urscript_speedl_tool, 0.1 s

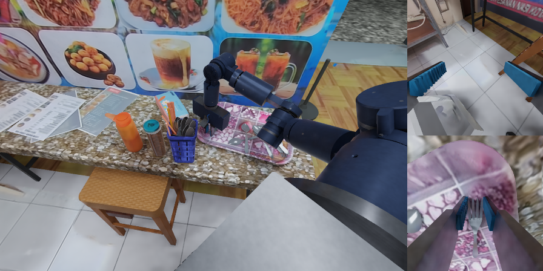R 23 665 582, -1 100 1, -75 -2 66, 23. L -652 840 11, -51 66 55, 75 3 66, 91. Base. Head -42 50. Camera 682, 0 76 65, 100 1 0

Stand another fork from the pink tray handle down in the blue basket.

speedl(in_tool([0.000, -0.016, -0.006, 0.04, -0.01, -0.01]), a=5) # right
rq_move(255) # right
speedl(in_tool([0.000, 0.000, 0.000, 0.00, 0.00, 0.00]), a=5) # left
rq_move(1) # left
set_base([0.000, 0.000, 0.00])
set_head([0.00, 0.00])
